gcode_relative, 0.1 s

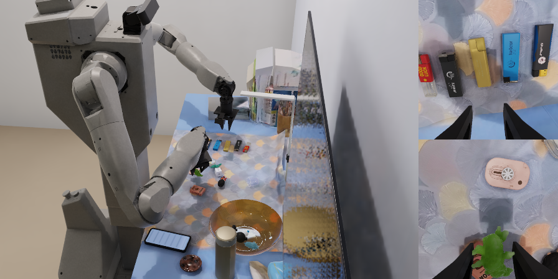R 301 16 65, -10 20 -98, 89 46 1, 38. L 408 313 101, 0 0 -100, -97 26 0, 30. Camera 497 -1544 1304, -7 82 -56, 100 9 0

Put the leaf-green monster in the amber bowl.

T1 G91 G1 X-0.6 Y0.4 Z0.0 A0.0 B0.0 C0.0 S0.0
T2 G91 G1 X0.0 Y0.0 Z0.0 A0.0 B0.0 C0.0 S31.6
